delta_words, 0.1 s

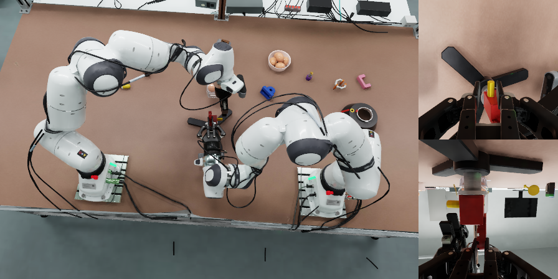R 18 1133 534, -5 -2 100, -100 0 -5, 15. L 82 1158 586, 7 95 -31, 7 -31 -95, 27. Camera 1276, 1 93 36, 100 -1 0

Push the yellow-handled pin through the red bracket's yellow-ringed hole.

R right 5 down 29 near 1 tipnear 3 close 15 L left 8 up 13 near 1 cw 1 tipleft 1 close 1
